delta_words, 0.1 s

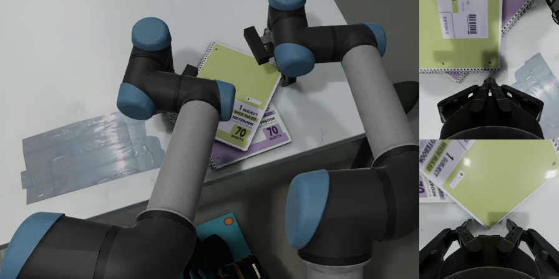R 174 1121 747, 5 100 2, -36 -1 93, 85. L -115 1113 634, 0 100 0, -41 0 -91, 1. Camera 1141, 0 90 44, 100 0 0

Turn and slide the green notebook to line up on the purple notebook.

R down 2 near 1 tipaway 0 L right 2 down 4 tipaway 0 close 1
